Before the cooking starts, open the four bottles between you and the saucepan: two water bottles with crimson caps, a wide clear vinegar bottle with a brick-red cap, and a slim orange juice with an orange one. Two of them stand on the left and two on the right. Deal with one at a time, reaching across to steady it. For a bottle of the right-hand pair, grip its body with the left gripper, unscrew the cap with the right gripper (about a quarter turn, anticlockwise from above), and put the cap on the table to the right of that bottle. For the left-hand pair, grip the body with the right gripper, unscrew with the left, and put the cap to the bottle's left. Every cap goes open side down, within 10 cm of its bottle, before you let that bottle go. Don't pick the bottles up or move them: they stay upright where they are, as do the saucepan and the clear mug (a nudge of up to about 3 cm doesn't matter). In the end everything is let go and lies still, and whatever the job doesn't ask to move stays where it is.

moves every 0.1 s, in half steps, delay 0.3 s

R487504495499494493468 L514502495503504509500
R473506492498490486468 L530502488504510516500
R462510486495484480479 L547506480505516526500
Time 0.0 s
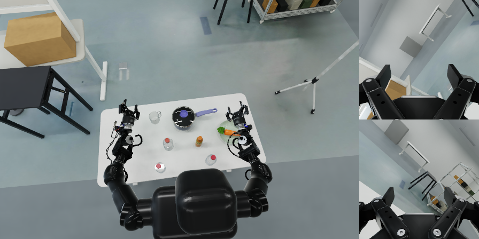C566 R593766398488500599573432509088e608743276 L420753395501499600444417500088e418732273

R453514481494478476495 L553506475507518531500
R453516479494478473500 L556510472507518531500
R454514477494478473500 L558510471506518530500
R454512474494478473500 L556510472507518531500
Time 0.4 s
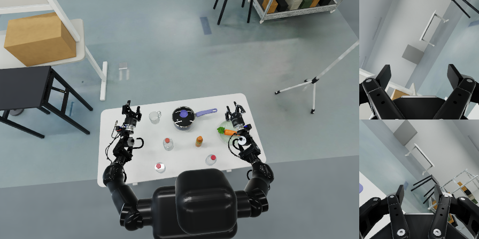C566 R586767396479504598564425517057e610742276 L428753393510496599456410500088e417732272

R454512474494478473500 L556508472507518531500
R454512472495478474500 L556510472507518531500
R457508472495478474500 L556508472509520530500e498508489
R457508469494478476500 L555506474509518530500e498510489
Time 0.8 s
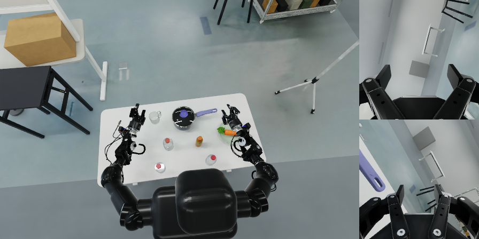C566 R576770391465514593544415529057e614739275 L440755387524494597479402500088e415731270

R459506467494478476500 L555512471507518529500
R460506466494478476500 L556512469509520530500
R462506465494480476500 L553508472512518530500
R463506461495480477500 L555506474512518530500
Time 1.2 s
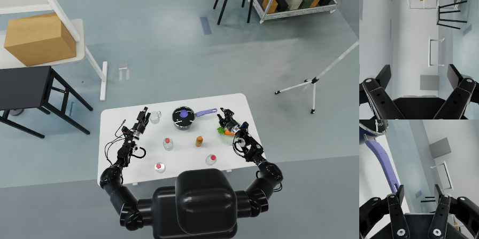C566 R567773385454525585522411539057e618735275 L452757381539496592502400494088e414731268

R463504458495478477500 L556508472510520531500
R466504458494478476500 L556506472512520530500e497500497
R466502458495478477500 L555506474512520530500e500502497
R468502454495480477500 L555512471510518529500
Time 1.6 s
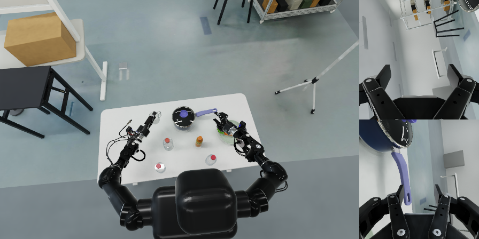C566 R559775377447538576501411545057e621730275 L464759375552500585523404485088e413730269

R469502452494480479500 L555512471510518529500
R471500451494480479500 L555510471513520529500
R473500451495480477500 L553508472513520529500
R474498448494480479500 L553510472513520529500
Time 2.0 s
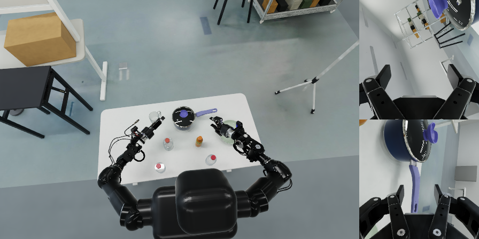C566 R552776367444551565479415548057e623726276 L476762369563506577541413473088e413729269

R475498450494480479500 L555510471513520529500
R476496448496480479500 L555512471513520529500
R478496447496480479500 L555510471513520529500
R479496446494480479500e498458524 L555512471513520529500
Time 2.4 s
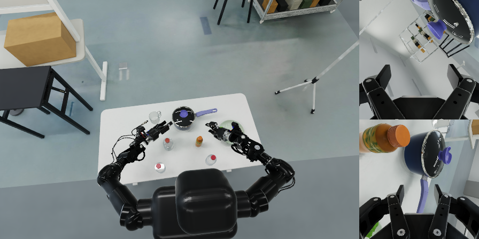C566 R546777356444563554459422548057e624721278 L487765363572514568554427459088e413726272

R479494448494480479500e495452530 L556512469515520527500
R485492451497478476500 L556514469515520527500
R483492450497480476500 L556516467515522527500
R485490451497480476500 L555518465516522529500
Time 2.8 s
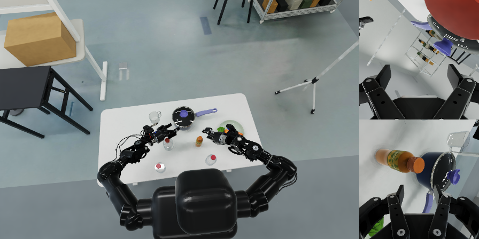C566 R541777344448574543441432544057e624715281 L497769356576525560562444445088e414723275

R482490451497478476500 L555522465516520529500
R492490477499488484500 L536512477508512514500
R495490486500490486500 L529512478507512510500
R495494483498490483500e465438527 L526522478509512516500
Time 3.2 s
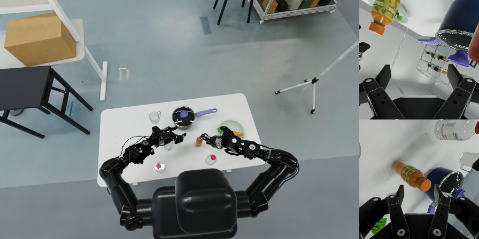C566 R538776333456584532424446537057e621706288 L508774350578536552563465430088e417720279

R492492483499488484500 L531520477509510516500
R495492491502490487500 L525512482505508512500
R496496493500492489500 L519512485504508507500
R497498497500494492500 L513512488504506507500
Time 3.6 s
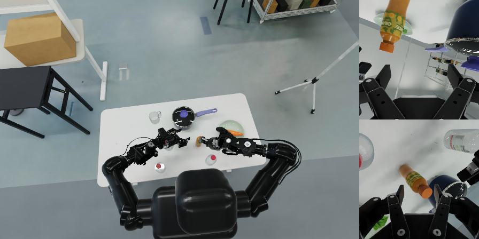C566 R537775329463589528416456532057e615694293 L513778346577541548560476424088e420720282

R499498501500496492500 L510512490503504506500
R499498499499496493500e476468509 L510508490504504504500
R497496500500496494500 L510510490504504504500
R499496501502496493500 L510510490501504504500
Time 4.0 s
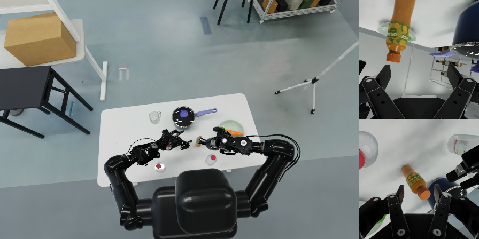C566 R537774328468591526412462528057e610688296 L517780343577544546558482420088e422720283

R500498500502498493500 L510510490501504504500
Re474466505 L506506495
Re480470502 L503502497
R500498503
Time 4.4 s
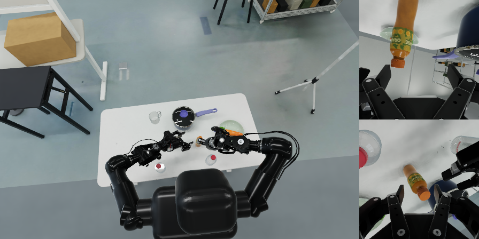C566 R536774328472593525410466526057e606683297 L518782341577546545556485419088e423720284

hold
hold
hold
hold
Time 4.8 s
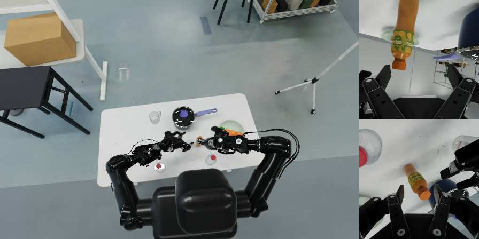C566 R536774328473593526409467525057e604680298 L519783341577546545556486418088e423720284

hold
hold
hold
R498502515500496492500 L513518491504504507500
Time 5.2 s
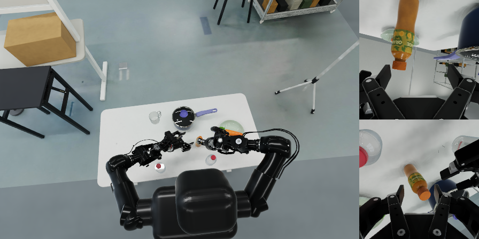C566 R536774327473593526409467525057e604680298 L519783341577547545556486418088e424720284

R495504532502492482500 L523536481508506512500
R494502544504492472500e410462521 L535548476509508513500
R493500545504492469500e384446513 L540556476508510514500
R495496535506492480500 L529534484504506507500
R496500525505496482500 L530528500503502503500
R498506518501498477500 L532532511503502503500
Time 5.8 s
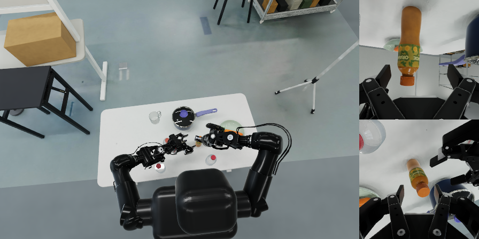C566 R536775333486596525404480521057e592676301 L524790337574551544553496415088e428723286

R495504518502496479500 L537532507
R500502514503498489500 L524518505
R501510507 L520514506
R500518503500500497500e463494493 L518514511
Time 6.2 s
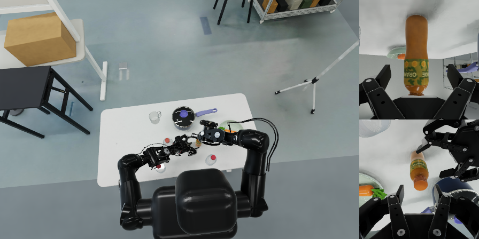C566 R535776338499596526402494518057e576671302 L530797337574552543550500414088e436727287

R500520500e454490491 L517514509
R503512506 L515510508
R501510504 L512508508
R500510500 L511508506
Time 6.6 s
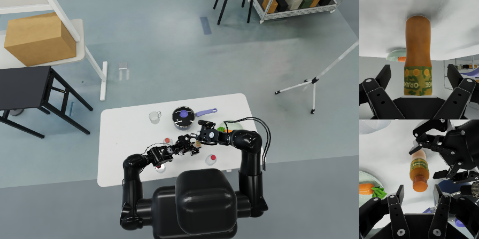C566 R534778339502596527402497518057e569670301 L534800339574552543550500413088e441729287

R500512500499500499500e473498495 L511508506
R501514501e469498493 L511508506
R501506504 L508504506
L503502503
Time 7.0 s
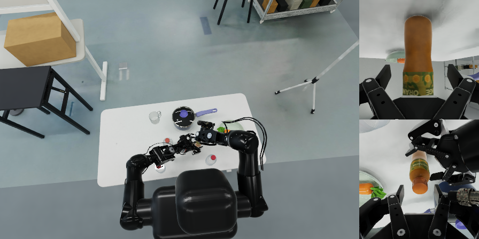C566 R534780339503596527402498518057e566670300 L536802340574552543550501413088e445731287

hold
hold
hold
R500500500500500500460 L500500503500498500460
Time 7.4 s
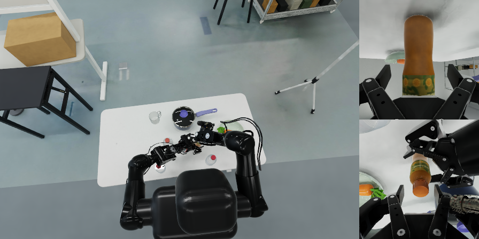C566 R535782340504596527402499517057e562670300 L538803341574552543550501413088e447732287

R500500500500500500460 L501500501500498500460
R500500500500500500460 L500500500500500500460
R500500500500500500472 L500500500499500501460
R500500500500500500472 L499500501500500500460
R500500500500500500472 L499500501500500500460
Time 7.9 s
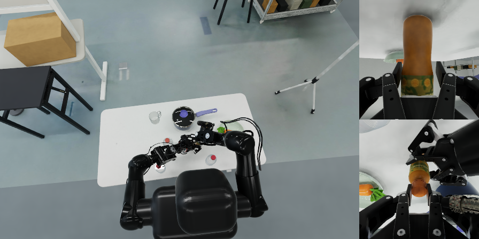C566 R535782340504596527402499517029e562670300 L538803341574552543550500414051e447732287

L499500501500500500460
R500500500500492500490
R500500500500484500490
R500500500500474500490
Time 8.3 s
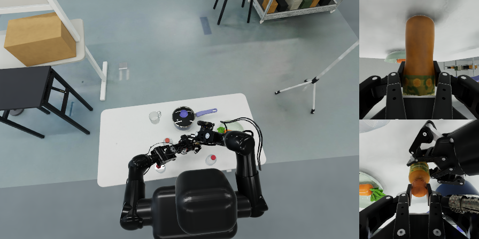C566 R535782340504596527402499517029e562670300 L538803341574552543550500413045e447732287

R500500500500466500490
R501500499500464500490
R501500499500466500490
R501500499500466500490
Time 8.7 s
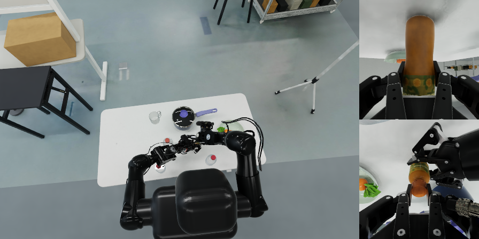C566 R534782340500596528400499502029e563669299 L538803341574552543550500414045e447732287

R501500499500466500490
R501500499499466501490e535506508
R501500499499464501490e539508510
R500500500499466501490
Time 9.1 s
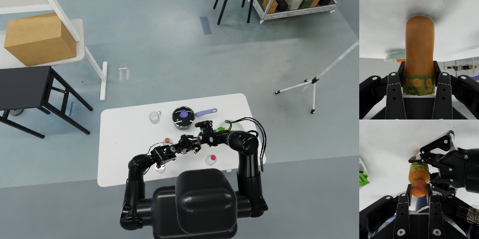C566 R534782340493596527403500475029e566668299 L538803341574552543550500413045e447732287

R500500500499466501490
R501500499499466501490
R501500499500466500490 Le496510493
R501500499500466500490 Le496510493
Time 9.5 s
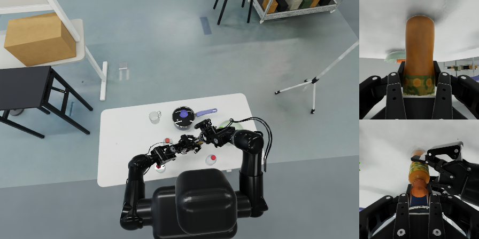C566 R534781340486596523414500449029e571669300 L538803341574552543550500413045e447732287

R500500500499466501490e524510505
R500500500499466501490e524512505
R500500500499466501490
R500500500499466501490
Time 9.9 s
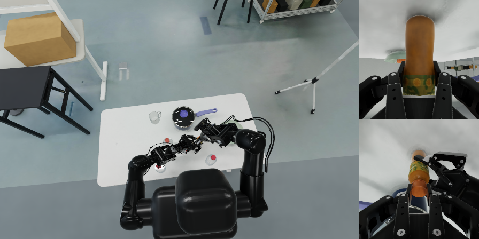C566 R534781340480596519431500428029e573669301 L538803341574552543550500413045e447733286

R501502499499466501490
R501502499499466501490
R501502499500466500490
R501502499500466500490
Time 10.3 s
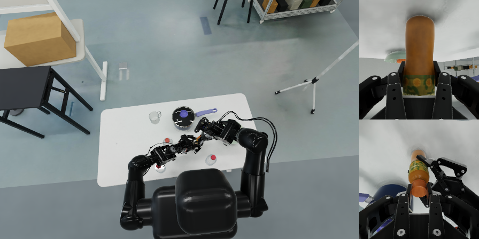C566 R534781340476596512453500412029e576671302 L538803341574552543550500413045e447733286

R501502499500464500490
R501494499500480500490
R501484499
R501486499
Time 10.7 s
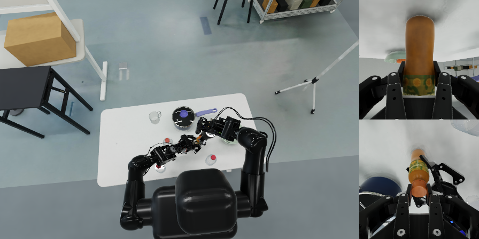C566 R534781340473596506478500403029e575672302 L538803341574552543550500414045e447733286

R500486500e516498499
R501486499e517498498
R500486500
R501486499
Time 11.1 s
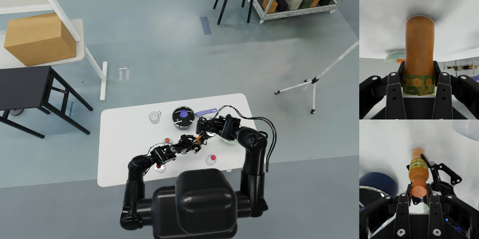C566 R534778339473596505483500401029e575671302 L538803341574552543550500413045e447733286

R501484501
R500484500
R500490500 Le497508494
R500496500 Le497508494
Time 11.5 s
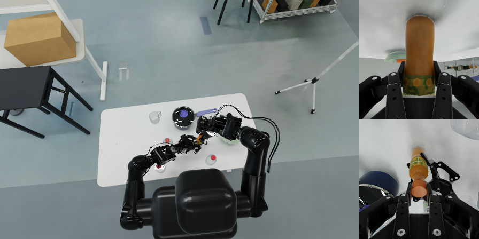C566 R534776339473596504483499402029e577670301 L538803341574552543550500413045e447733286

hold
hold
hold
hold
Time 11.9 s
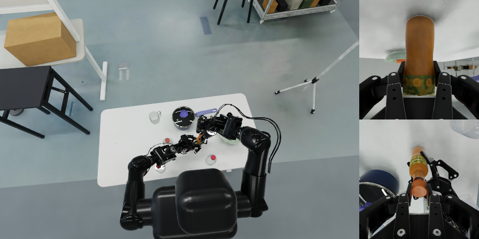C566 R534774339473596504483500402029e577669300 L538803341574552543550500413045e446734286

R530504497497500500490
R560508494
R557508496
R541530497497500500490
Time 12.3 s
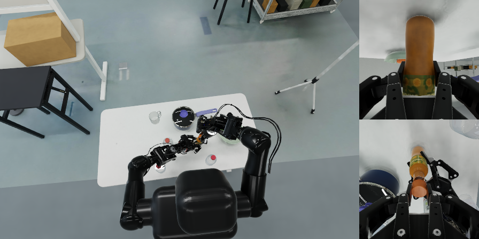C566 R535774339473596504483499401029e578669300 L538803341574552543550500413045e446734286

R540552501
R547562503
R537566507
R527570508
